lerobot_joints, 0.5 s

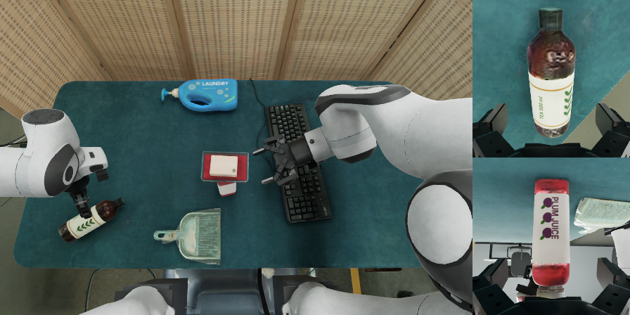R joints -27 15 20 -139 58 108 -17, 394 -102 142, -20 88 -42, -97 -22 0, 85. L joints 19 -5 1 -153 23 130 18, 303 418 118, -35 19 -92, -83 -51 21, 85. Camera 142 -23 861, 37 -1 -93, -2 -100 0
{"right_j1.pos": -27.5, "right_j2.pos": 15.0, "right_j3.pos": 20.1, "right_j4.pos": -139.4, "right_j5.pos": 57.7, "right_j6.pos": 107.6, "right_j7.pos": -17.2, "right_grip.pos": 100, "left_j1.pos": 19.1, "left_j2.pos": -5.0, "left_j3.pos": 1.0, "left_j4.pos": -152.9, "left_j5.pos": 22.7, "left_j6.pos": 129.5, "left_j7.pos": 18.5, "left_grip.pos": 100}

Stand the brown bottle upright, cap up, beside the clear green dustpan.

{"right_j1.pos": -27.5, "right_j2.pos": 15.0, "right_j3.pos": 20.1, "right_j4.pos": -139.4, "right_j5.pos": 57.7, "right_j6.pos": 107.6, "right_j7.pos": -17.2, "right_grip.pos": 100, "left_j1.pos": 20.6, "left_j2.pos": 3.6, "left_j3.pos": 4.2, "left_j4.pos": -155.0, "left_j5.pos": 28.9, "left_j6.pos": 140.4, "left_j7.pos": 14.8, "left_grip.pos": 99}
